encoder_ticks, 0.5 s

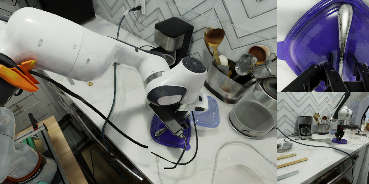R joints -15 16 -8 -111 4 127 -23, 560 -237 18, 0 0 -100, 6 100 0, 30. Camera 237 -420 654, 38 51 -77, 80 -60 0
1872,2232,1956,788,2095,3494,1788,30

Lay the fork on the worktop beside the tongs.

1868,2229,1959,787,2094,3494,1788,0
